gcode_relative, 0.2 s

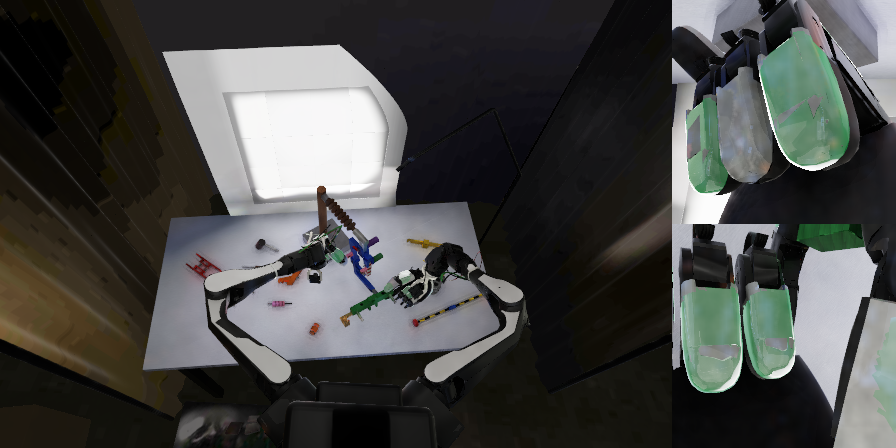R 345 -109 119, 16 98 -8, 14 6 99, 27, tips 45 103 74, 49 50 78, 24 79 11, 36 79 -5, 51 78 -21. L 456 46 129, 11 -80 -58, 70 48 -53, 24, tips 21 -100 67, 22 -48 70, 16 -78 7, 32 -76 -5, 50 -74 -17. Camera -192 45 1306, 56 2 -83, 3 -100 0

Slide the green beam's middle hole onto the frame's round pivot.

T1 G91 G1 X0.0 Y0.0 Z0.0 A0.0 B0.0 C0.0 S6.7
T2 G91 G1 X0.0 Y-0.9 Z0.0 A0.0 B0.2 C0.2 S6.2
T2 M100 (thumb) 0.5 6.6 -1.8
T2 M100 (index) 0.0 -6.5 -2.2
